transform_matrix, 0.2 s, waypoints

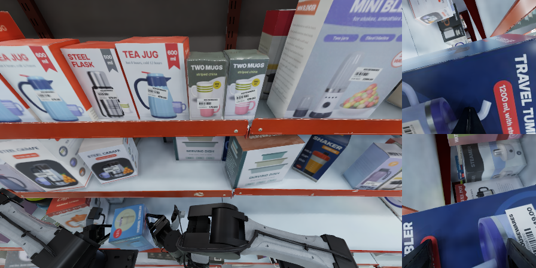R 154 223 235, 58 81 -12, -16 -3 -99, 59. L 129 351 234, 35 -94 4, -28 -7 96, 0. Camera -76 12 883, 77 1 -64, 1 -100 -1
right matrix: 0.799 -0.162 0.579 0.154 -0.591 -0.027 0.807 0.223 -0.115 -0.986 -0.117 0.235; gripper: 0.059
left matrix: 0.893 -0.284 0.350 0.129 0.344 -0.069 -0.936 0.351 0.290 0.956 0.036 0.234; gripper: 0.000

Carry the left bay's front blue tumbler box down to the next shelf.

right matrix: 0.814 -0.175 0.555 0.155 -0.548 0.088 0.832 0.250 -0.194 -0.981 -0.024 0.250; gripper: 0.060
left matrix: 0.862 -0.297 0.410 0.153 0.409 -0.070 -0.910 0.339 0.299 0.952 0.061 0.219
